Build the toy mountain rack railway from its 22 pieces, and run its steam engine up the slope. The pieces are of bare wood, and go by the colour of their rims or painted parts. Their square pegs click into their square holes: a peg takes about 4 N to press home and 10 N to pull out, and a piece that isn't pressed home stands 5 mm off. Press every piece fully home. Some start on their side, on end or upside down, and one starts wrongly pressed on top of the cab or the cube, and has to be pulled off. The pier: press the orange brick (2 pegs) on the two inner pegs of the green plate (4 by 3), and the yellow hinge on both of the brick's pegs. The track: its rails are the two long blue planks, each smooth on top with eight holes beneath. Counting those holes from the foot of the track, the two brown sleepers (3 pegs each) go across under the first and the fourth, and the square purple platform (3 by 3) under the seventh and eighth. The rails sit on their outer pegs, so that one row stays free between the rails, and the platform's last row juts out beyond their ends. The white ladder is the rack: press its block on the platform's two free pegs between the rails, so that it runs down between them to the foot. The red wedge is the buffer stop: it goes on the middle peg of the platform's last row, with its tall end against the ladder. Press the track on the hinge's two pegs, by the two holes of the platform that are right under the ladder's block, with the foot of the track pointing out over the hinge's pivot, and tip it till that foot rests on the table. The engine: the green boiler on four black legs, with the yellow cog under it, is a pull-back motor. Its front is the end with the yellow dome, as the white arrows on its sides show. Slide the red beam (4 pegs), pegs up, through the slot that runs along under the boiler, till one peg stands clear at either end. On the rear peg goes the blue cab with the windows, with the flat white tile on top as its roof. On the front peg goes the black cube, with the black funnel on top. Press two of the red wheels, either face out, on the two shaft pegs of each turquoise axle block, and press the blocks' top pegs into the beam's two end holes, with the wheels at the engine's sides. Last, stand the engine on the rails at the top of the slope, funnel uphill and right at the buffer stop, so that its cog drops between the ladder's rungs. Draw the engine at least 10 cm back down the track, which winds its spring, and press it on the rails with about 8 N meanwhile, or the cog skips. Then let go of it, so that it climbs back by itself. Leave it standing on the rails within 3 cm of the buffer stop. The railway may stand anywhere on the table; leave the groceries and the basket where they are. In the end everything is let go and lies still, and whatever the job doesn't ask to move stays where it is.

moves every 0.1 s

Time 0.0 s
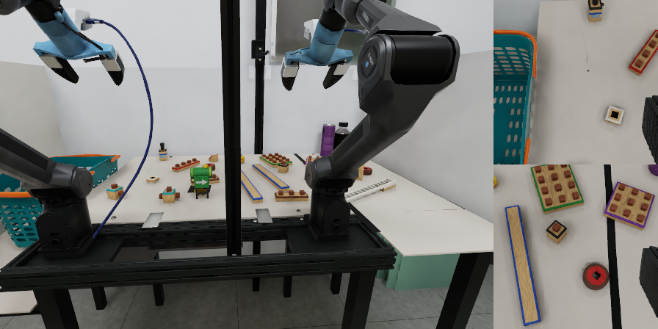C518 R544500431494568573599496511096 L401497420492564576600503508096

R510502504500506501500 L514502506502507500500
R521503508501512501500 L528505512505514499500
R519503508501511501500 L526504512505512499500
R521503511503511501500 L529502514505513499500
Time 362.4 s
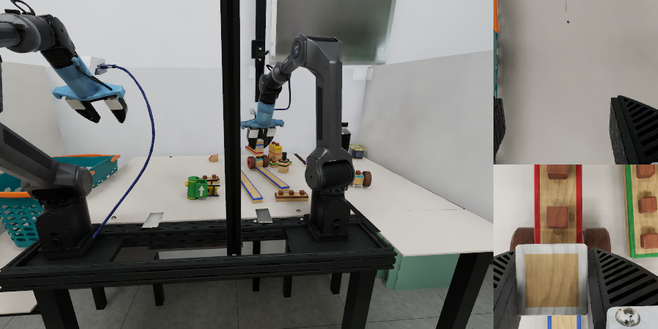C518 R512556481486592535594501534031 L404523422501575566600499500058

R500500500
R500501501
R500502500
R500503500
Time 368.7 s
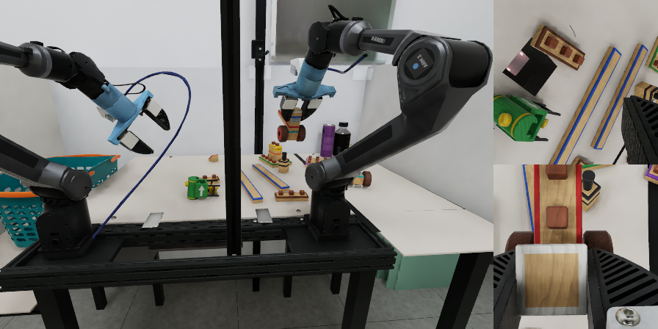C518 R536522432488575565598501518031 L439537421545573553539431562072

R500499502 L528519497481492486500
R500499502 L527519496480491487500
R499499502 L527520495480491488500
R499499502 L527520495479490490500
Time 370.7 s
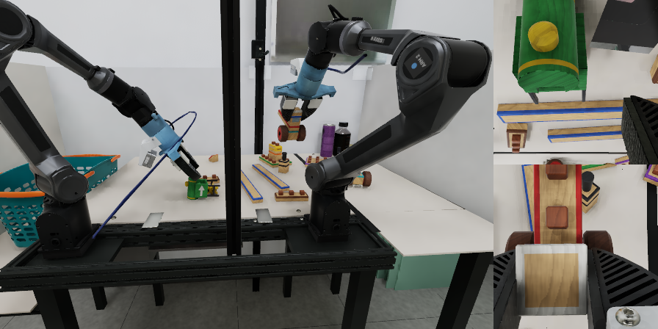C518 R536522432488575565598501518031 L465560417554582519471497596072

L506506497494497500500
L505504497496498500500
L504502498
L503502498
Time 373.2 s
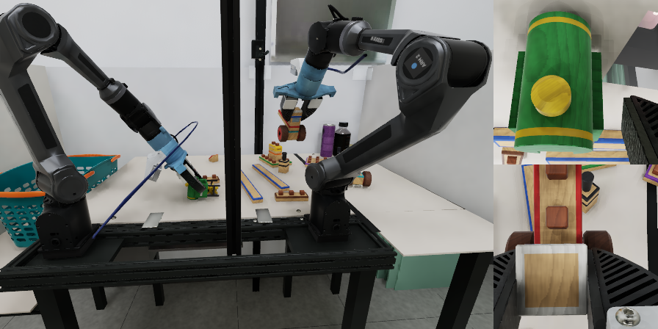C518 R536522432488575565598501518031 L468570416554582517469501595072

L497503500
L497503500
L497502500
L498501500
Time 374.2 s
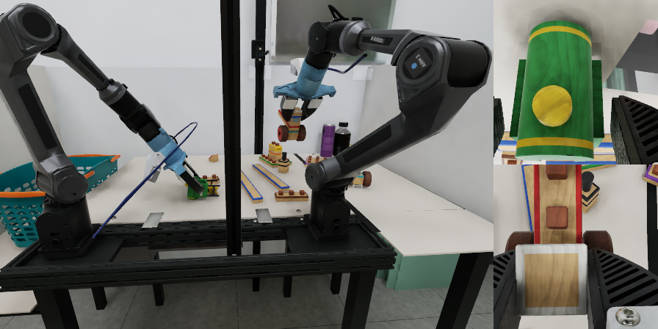C518 R536522432488575565598501518031 L467571416554583517469501595052

L500500500500500500460
L501500500500500500460
L501500500500500500460
L500500500500500500460
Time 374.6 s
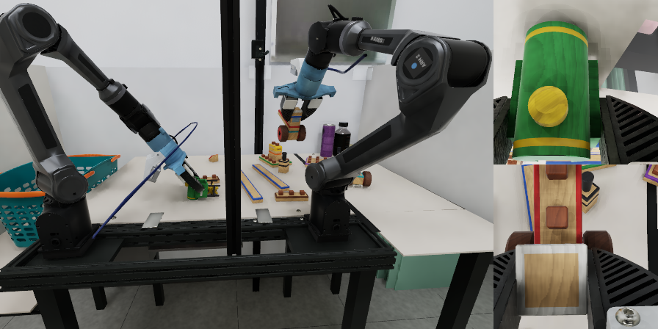C518 R536522432488575565598501518031 L467571416554583517469501595045

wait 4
R496502500499493496490 L498494498503504500490
R493504499498487493490 L495488497505507501490
R489505497498481491490 L494488496509513502490
R486506496498478491490 L494489495511517503490
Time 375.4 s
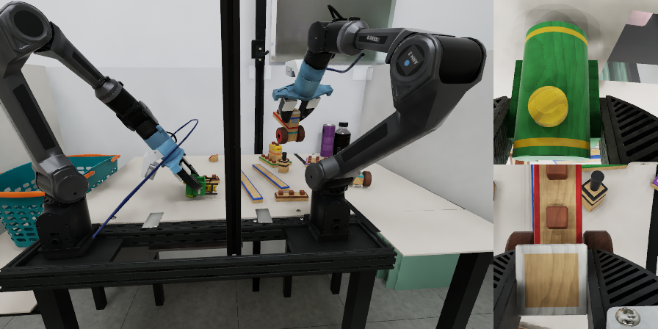C518 R534523432485577562595493532031 L466568416554582518476494597045

R484507495499477491490 L495491495513520503490
R483508495499477492490 L494492494514521503490
R482509494499477493490 L493492493514521503490
R482510494498477493490 L493492493515521503490
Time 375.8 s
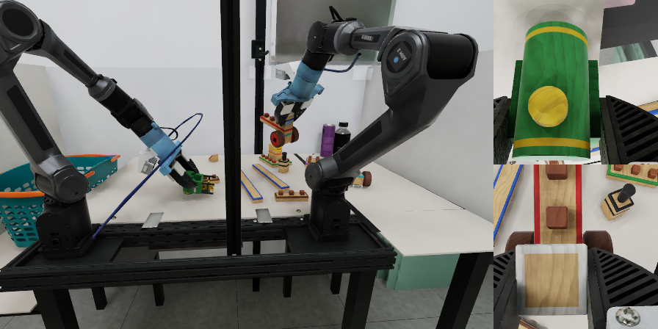C518 R529525431477579557582485555031 L464566415555581518498480598045

R481512493498477494490 L493491493515521503490
R481513492498477495490 L492491493515521504490
R480514491499477495490 L492490493515520503490
R480515490499476495490 L492490493516520503490
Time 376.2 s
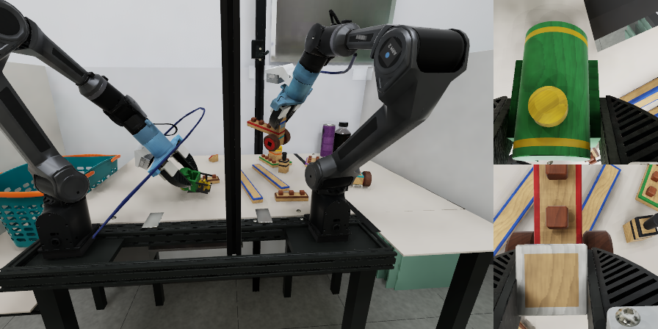C518 R523527430468580551564479574031 L461564413557580519519465592045

R480515489499476496490 L492490493516520503490
R480515490500476497490 L493490494517519504490
R481514489501476498490 L493489495517519504490
R482514489501476498490 L493489495517519504490
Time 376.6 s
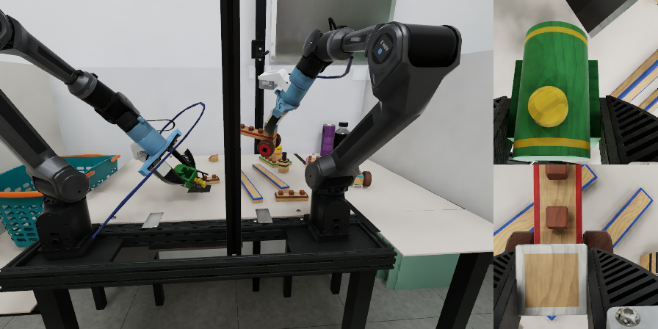C518 R518530429461581544544474586031 L459561412558579522535452580045

R483512490503476499490 L494489495517519504490
R483511490504477499490 L494489495517519504490
R480509490503481500490 L494489496517519504490
R476506492502485501490 L495489496518518505490
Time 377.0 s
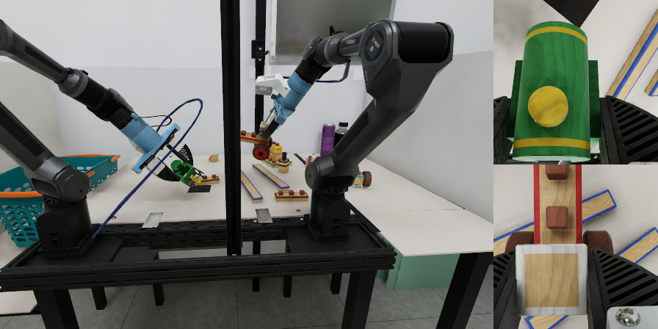C518 R513532427452579538518467593031 L457557411560576524553440559045

R482504494500492502490 L496489497518518505490
R489503496499496502490 L496489497518518505490
R494503496 L497488498517519505490
R496504495 L497488499517518505490
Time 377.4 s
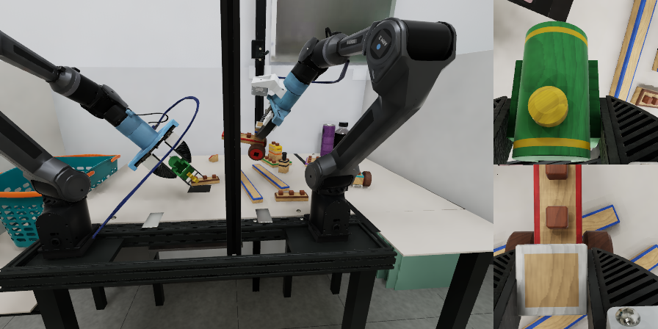C518 R510532427451579537514466593031 L456555410561575526564434539045

R496503495 L498487500518518506490
R496503496 L499485502519518506490
R497503496 L500484504519518506490
R498502497 L501484504518519506490
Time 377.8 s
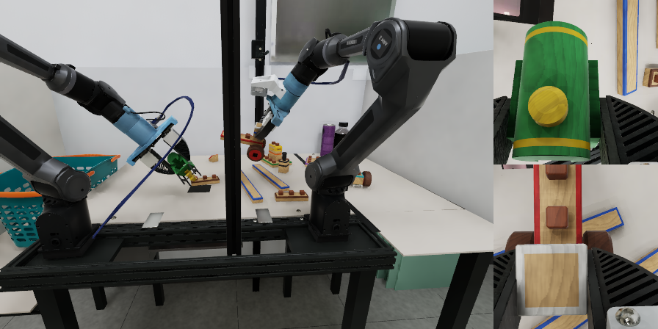C518 R509533426449579535514467593031 L456552410562574528574434511045

R499502498 L501484505518519506490
L502485505518519506490
L502485505517519506490
L503485506517518506490
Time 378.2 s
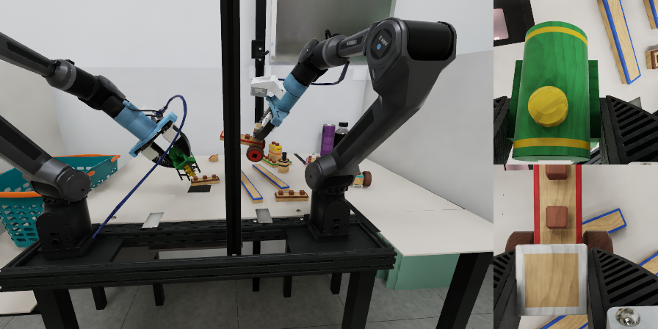C518 R509533426449579535514468594031 L456548412563573528578439484045

L504485507517519507490
L504486507516519507490
L505487507516519507490
L505488507516519507490
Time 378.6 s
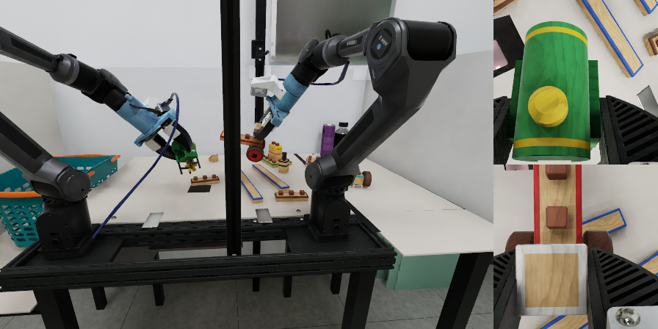C518 R509533426449579535514468594031 L458544414563572528576449459045

L506488507515519507490
L507488507515520507490
L508488507515520507490
L508488507515521506490
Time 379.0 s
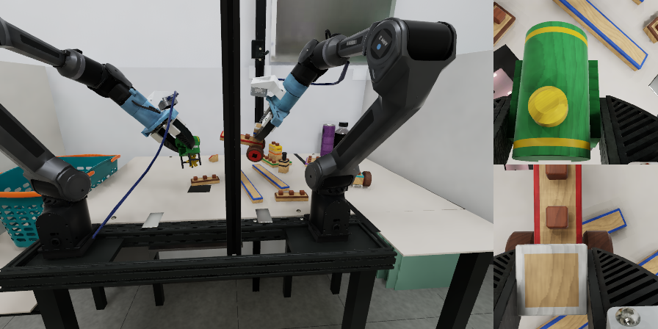C518 R509533426449579535514468594031 L459541417564572526569462438045

L508488508515521506490
L508488508515520506490
L509488508515519506490
L508489509516519506490
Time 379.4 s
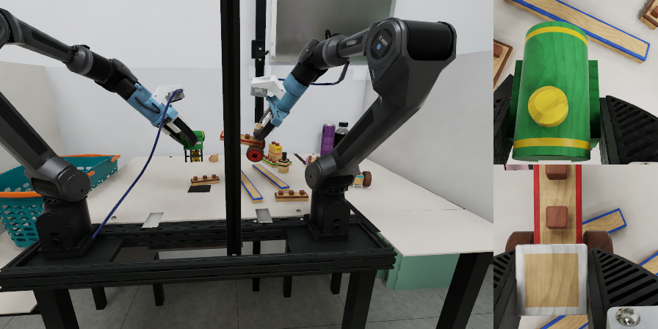C518 R509533426449579535514468594031 L461539420564572524557476422045

L509490508515520506490
L509490508515521506490
L509490507515521506490
L509490507515520506490
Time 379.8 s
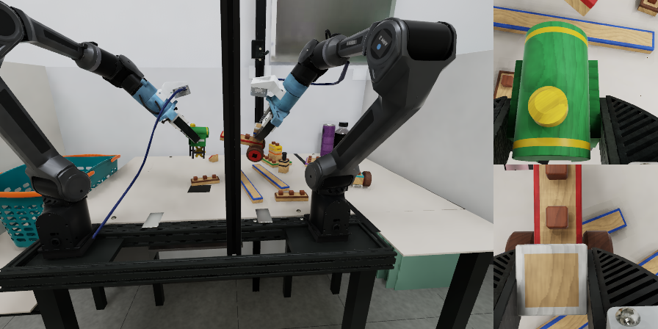C518 R509533426449579535514468594031 L464536424565573522538495407045

L509490506515520506490
L509491506515520506490
L508491506515521505490
L508492506515521505490
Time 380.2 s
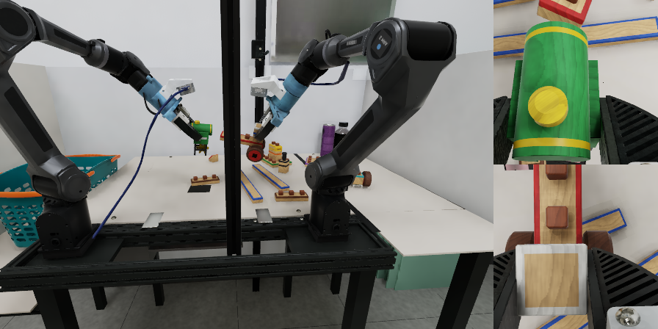C518 R509533426449579535514468594031 L466534427565574520516511402045

L508492505515520505490
L507492505514519505490
L505494503510514504490
L505494502508512503490
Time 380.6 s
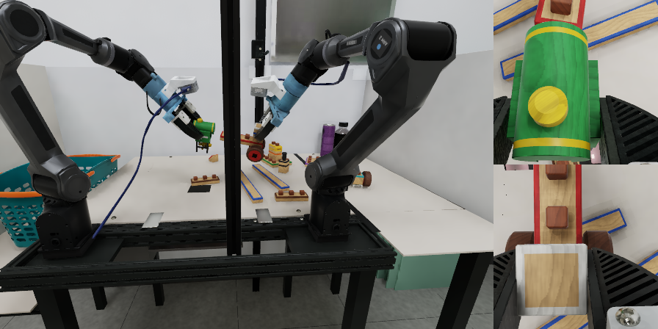C518 R509533426449579535514468594031 L468533429565574518498525403045

L505494502508511502490
L506493503509512502490
L506494502507510502490
L505495500504506501490
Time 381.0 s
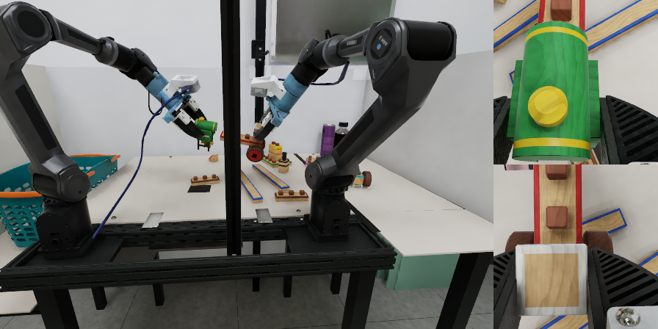C518 R509533426449579535514468594031 L469532431565574517488532406045

L503496498502503500490
L502497498
L502497498
L502497498
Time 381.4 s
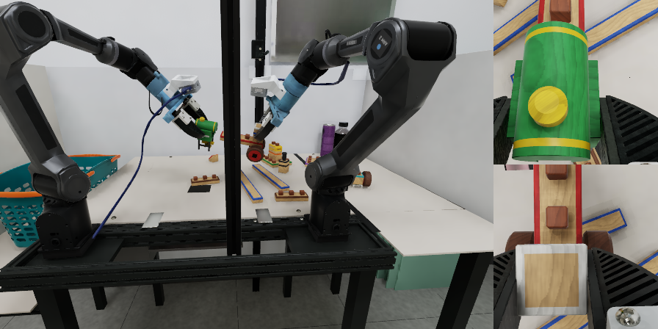C518 R509533426449579535514468594031 L469532431565574517486533407045

L501497498
L501497499
L501497499
L500498500
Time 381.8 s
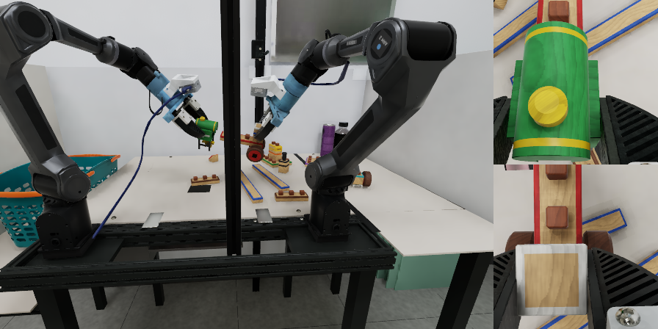C518 R509533426449579535514468594031 L470532431565574516485533407045

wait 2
R498500500
R496501499
R493500500
R492499503
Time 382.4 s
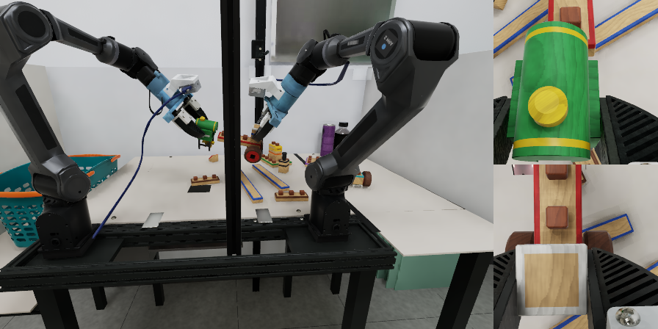C518 R507534424448579533512469594031 L470532430565574516485533407045

R493498505501503500490
R493496507502503500490
R493495508503503500490
R495493508503502500490
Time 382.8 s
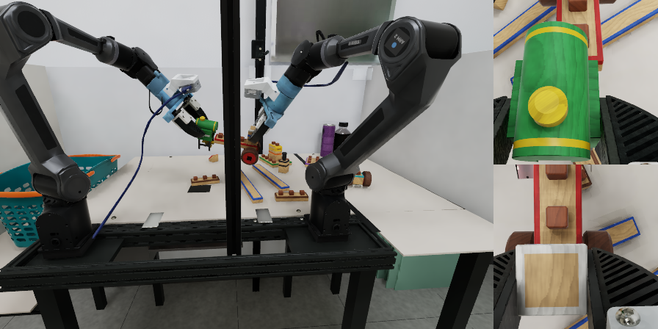C518 R505535424449580532513470595031 L470532430565574516485533407045

R497491508503502501490
R498491508503502501490
R499491508504502501490
R499492507503502501490
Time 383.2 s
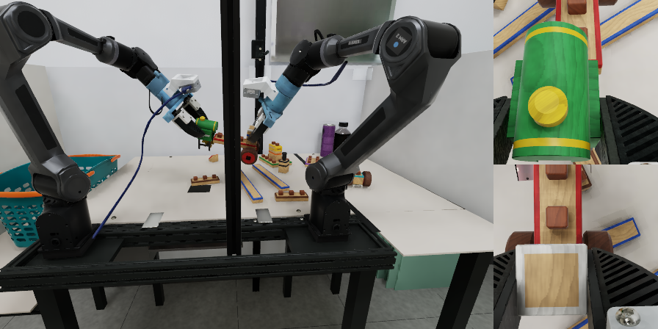C518 R504534424449580532513471595031 L470532430565574516485533407045

R499492508504501501490
R499493508504501501490
R499494507503501500490
R500496504
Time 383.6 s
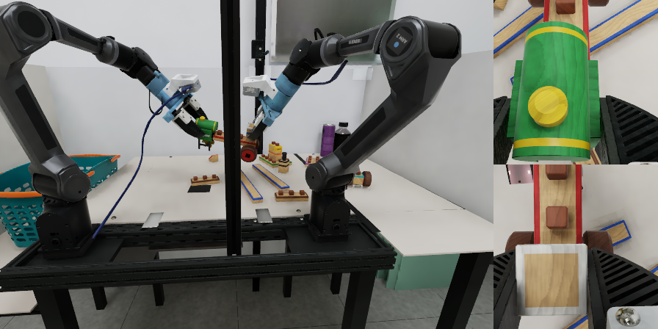C518 R504533426449579534514468594031 L470532430565574516485533407045

R500498502
hold
hold
hold
R497499500
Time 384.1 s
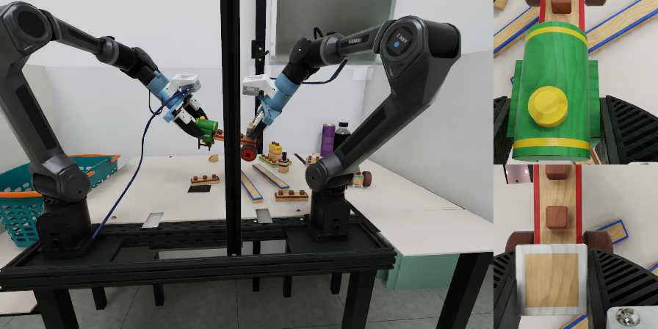C518 R504533426450579535514468594031 L470532430565574516485533407045

R495498501501500501490
R495497500
R496498500
R497499501
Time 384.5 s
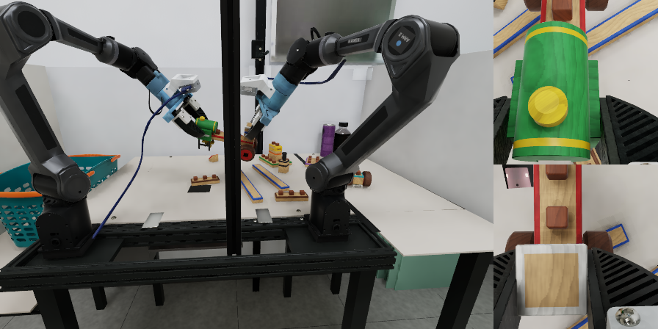C518 R502533426449579535514468594031 L469532431565574516485533407045

R497499502
R497499502
R496500502
R495500500
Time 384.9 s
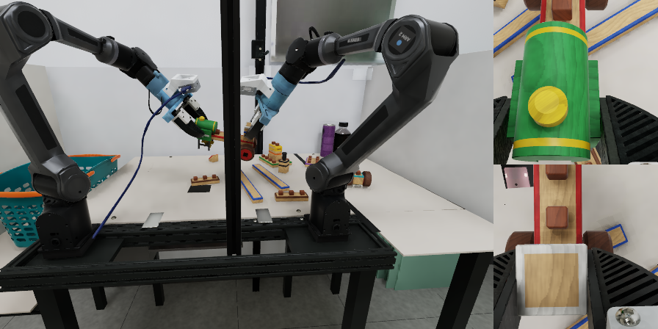C518 R502532426450579535514467594031 L469532431565574517486533407045

R495499499
R493498500 L502500499
R491497500 L502499499
R492497500 L502499499
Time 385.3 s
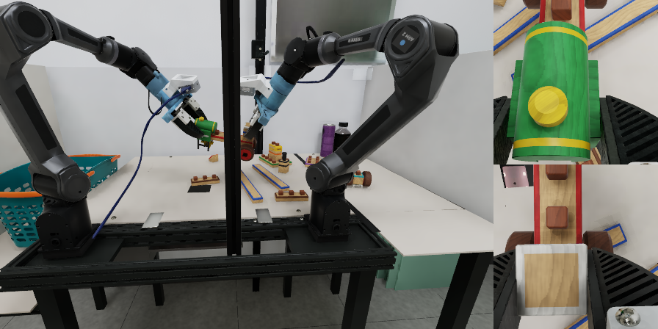C518 R502532426451580536514467593031 L469532431564575517485534407045

R493496500 L502499499
R493496500 L503499499
R493496500 L503499499
R494496500 L502499499
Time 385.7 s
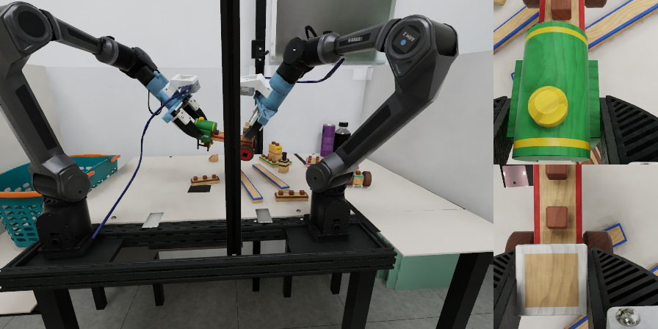C518 R501533426451580536514467593031 L469532431564575517485534407045

R494496500 L502499499
R494497500 L502499499
R494497500 L502499499
R495497500 L502499499
R495497500 L502499499
R495497500 L502498499
R495497500 L502498499
R495496500 L502499499
R495496500 L502499499
R495497500 L502498499
R495497500 L503498499
R495496500 L503498499
R499499500 L503498499
R501501501500500503490 L503498499
R503502501500500503490 L503498499
R505505501 L502498499
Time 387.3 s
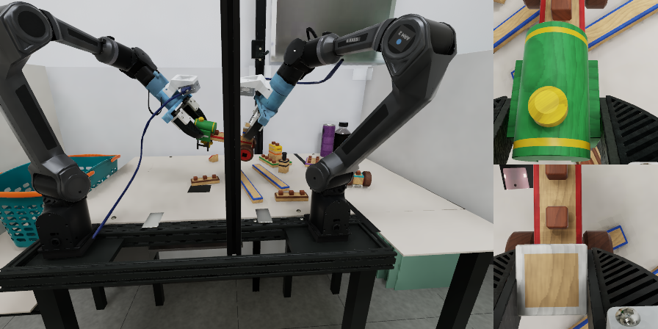C518 R501533427450579535514468594031 L468532431564575517486533407045

R507507501 L502499498
R506506500 L502499498
R504505499 L501500498
R502503497
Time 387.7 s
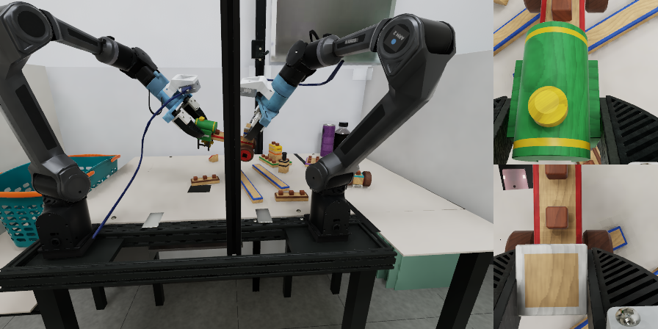C518 R502533427449579535514468594031 L469532431564574518486534407045

R501502497
R501502497
R502503497
R502502497
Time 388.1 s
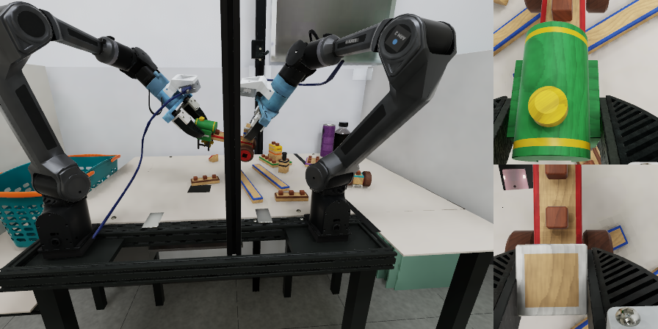C518 R502533427449579535515468594031 L469532431564574518486534407045

R502502497
R502503498
R502503498
R501503498
R501502498
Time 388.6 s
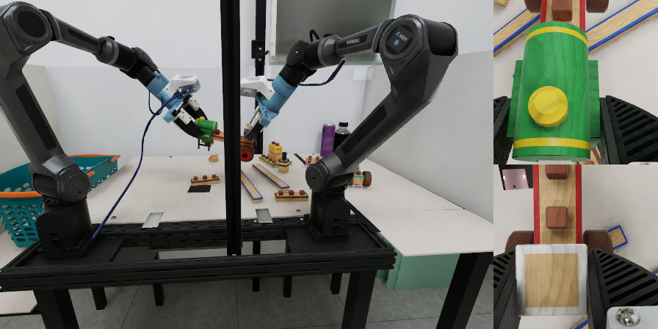C518 R502533427449578535515468593031 L469532431565574517486534407045

R501502499
R501502499
R501502499
hold
R503500500
R506499500
R507499500
R506499500
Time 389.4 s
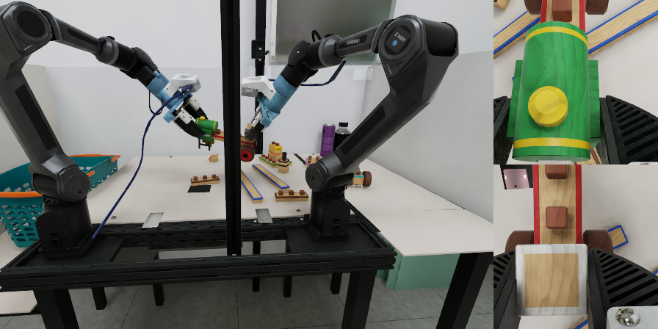C518 R502533427448578535515468594031 L470532431565574517486534407045

R504500500
R502499499 L498501502
R501498498 L498501502
R501498498 L498501501
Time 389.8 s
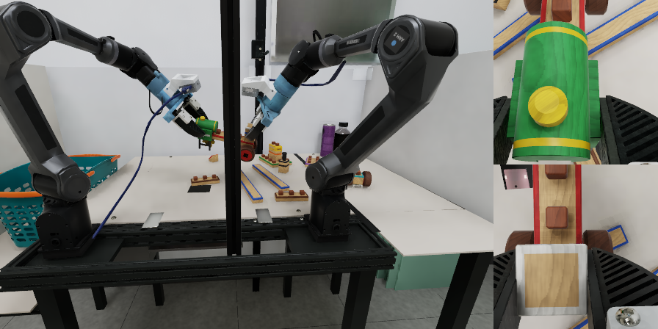C518 R503533427448578535515468594031 L470532431565574517486534407045

R502498499 L498501501
R502498500 L499500502
R502498500 L499500502
R503498500 L499500502
R503498500
R502498500
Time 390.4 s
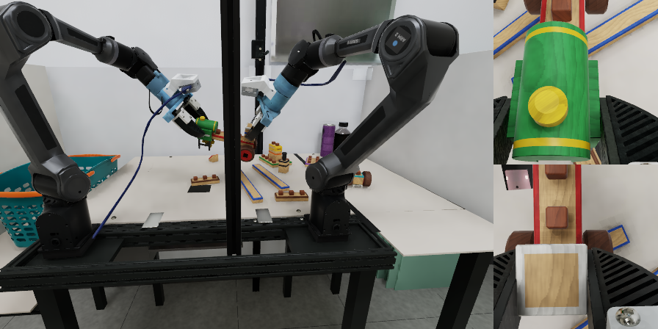C518 R503533426448578535515468594031 L470532430565574517486534407045

R502499500
R502500500
hold
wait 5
R503500500
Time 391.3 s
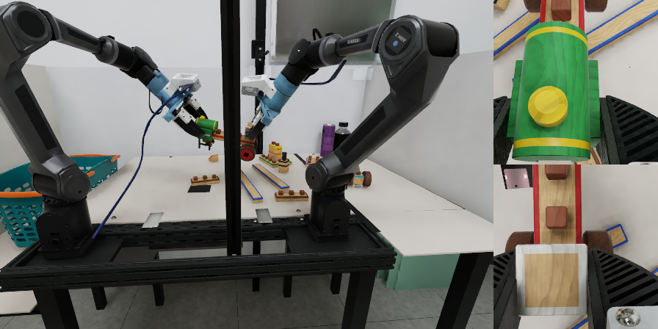C518 R503533427449578535515468594031 L470531431565574517485534407045

R506499500
R506499500500501500490
R502497500
R499497500
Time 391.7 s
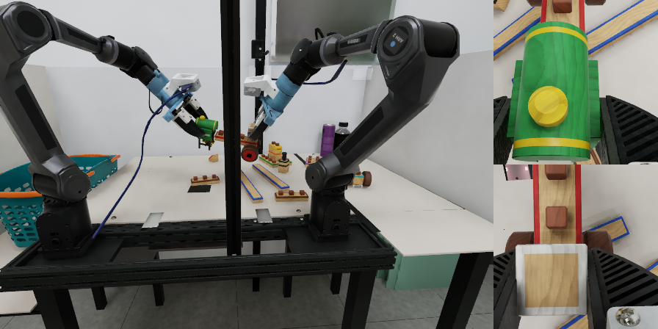C518 R505533426450579535515468594031 L470531430565574516485534407045

R498496500
R497496499
R497496499
R497496500
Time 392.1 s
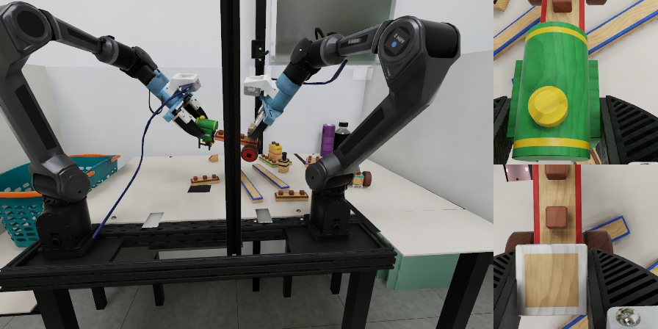C518 R505533426450579534516469594031 L470531430565574516485534407045

R498496501
R498496501
R498496501
R498496502
R498496501
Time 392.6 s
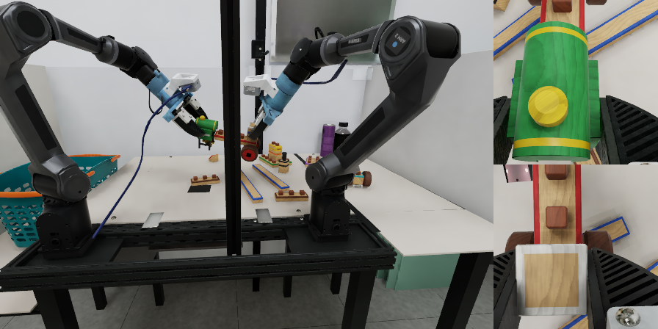C518 R505533426450579535516469594031 L470531430565574516485534407045

R499497501
R499498501
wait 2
R497499501501499500490
R494499501502499499490
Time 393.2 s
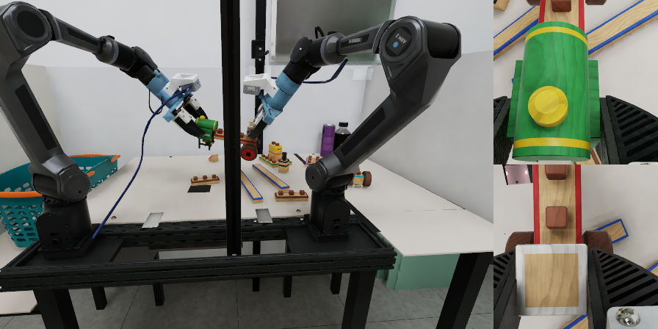C518 R504532426449579535515468594031 L470531430565574516485534407045

R494498500
R496499501
R497499503
R497498505
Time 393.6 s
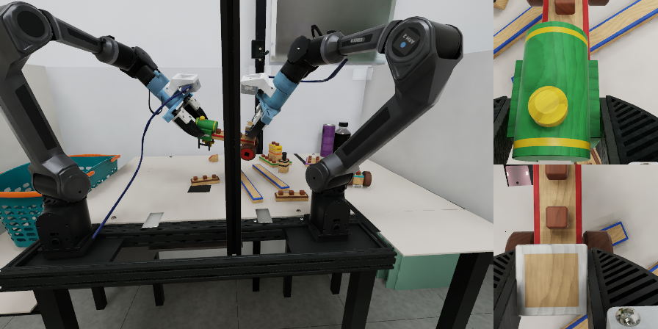C518 R503532425450579535514467593031 L469532431565574516485534407045

R496499505
R495501506
R494501504
R493500502
